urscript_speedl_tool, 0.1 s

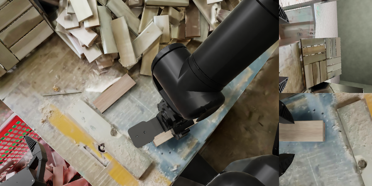R 89 758 109, 0 100 1, -49 -1 87, 59. L -325 650 40, -53 25 81, 83 0 55, 94. Camera 825, 0 97 25, 100 0 0

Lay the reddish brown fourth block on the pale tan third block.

speedl(in_tool([0.095, 0.124, 0.020, 0.07, 0.09, -0.26]), a=5) # right
rq_move(92) # right
speedl(in_tool([0.000, 0.000, 0.000, 0.00, 0.00, 0.00]), a=5) # left
rq_move(0) # left
